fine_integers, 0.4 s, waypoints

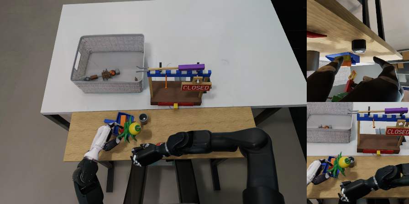R 339 84 36, 49 58 -65, -75 66 1, 54, tips 2 80 169, 2 149 186, -10 96 122, -27 101 119, -48 106 117. L 412 134 94, 32 -81 -49, 93 17 33, 15, tips -4 107 162, -3 144 171, 7 109 114, 24 112 115, 42 111 114. Camera 146 -12 862, 45 2 -89, -4 -100 -4
33945,8371,3580,-9552,21174,4514,5367,232,8049,16933,223,14939,18627,-1045,9589,12162,-2727,10122,11938,-4785,10568,11725,41225,13355,9421,15066,14965,-4815,1521,-405,10721,16229,-292,14426,17109,660,10941,11406,2427,11223,11519,4225,11081,11379

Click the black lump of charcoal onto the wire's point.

34262,8665,1064,-9742,21044,4408,5070,232,7995,16943,223,14946,18627,-1044,9590,12157,-2724,10124,11930,-4785,10568,11725,41303,13212,9598,15124,14868,-4810,0,-405,10717,16231,-292,14420,17107,660,10941,11406,2427,11224,11519,4225,11081,11378
